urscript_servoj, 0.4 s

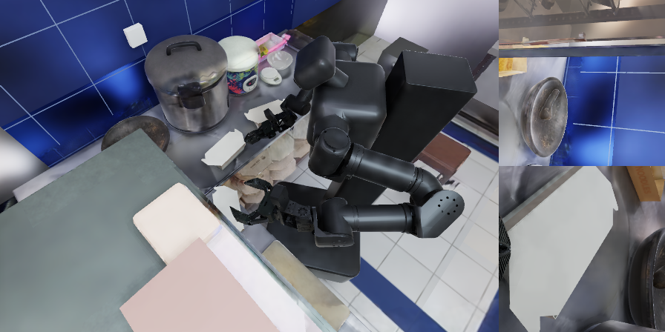R joints 0 -58 63 -110 -39 -12 -30, 344 -144 57, 80 38 -47, 43 -90 0, 0. L joints 82 8 59 -158 55 5 -25, 268 334 395, 94 -25 -24, -26 -97 3, 95. Camera 121 708 1194, 12 -52 -84, -97 -23 0
servoj([-0.0085, -1.0117, 1.1038, -1.9140, -0.6873, -0.2067, -0.5242]) # right
rq_move(255) # right
servoj([1.4374, 0.1462, 1.0229, -2.7617, 0.9623, 0.0880, -0.4360]) # left
rq_move(0) # left

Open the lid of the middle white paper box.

servoj([-0.0191, -1.0672, 1.0917, -2.0139, -0.7130, -0.1627, -0.5525]) # right
